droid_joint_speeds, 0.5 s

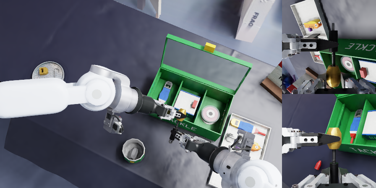R joints 41 33 -96 119 137 -12 4, 428 -15 152, 31 71 -64, 30 -71 -64, 15. L joints -19 -34 65 -111 43 -23 19, 478 -12 175, 30 -71 -64, 28 71 -65, 25. Camera 170 -13 1026, 35 15 -92, 38 -92 0

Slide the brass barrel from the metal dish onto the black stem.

[0.00, 0.00, 0.00, 0.00, 0.00, 0.00, 0.00, 1.00, 0.03, 0.04, 0.02, -0.07, 0.04, 0.05, 0.00, 0.84]
